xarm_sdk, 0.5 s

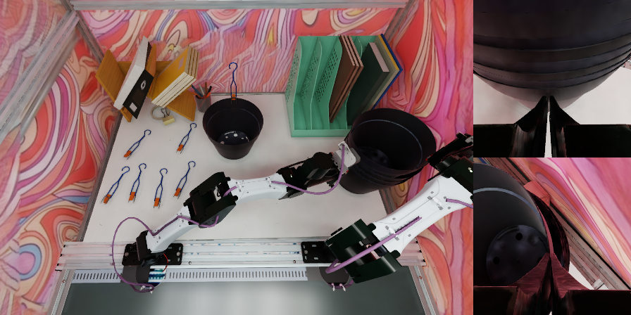R 208 -543 304, 71 -51 -48, -65 -74 -18, 1. L 242 -357 150, 35 -92 -16, -94 -35 0, 2. Camera -111 15 849, 50 0 -86, -1 -100 -1
right.set_servo_cartesian([207.7, -542.9, 303.6, -159.4, -59.1, -59.4])
right.set_gripper_position(10)
left.set_servo_cartesian([241.6, -356.7, 150.4, 178.6, -80.8, -68.1])
left.set_gripper_position(22)

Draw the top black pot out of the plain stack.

right.set_servo_cartesian([202.4, -533.3, 377.3, -152.7, -61.3, -66.1])
right.set_gripper_position(0)
left.set_servo_cartesian([242.1, -358.1, 150.7, 178.6, -81.0, -68.0])
left.set_gripper_position(26)
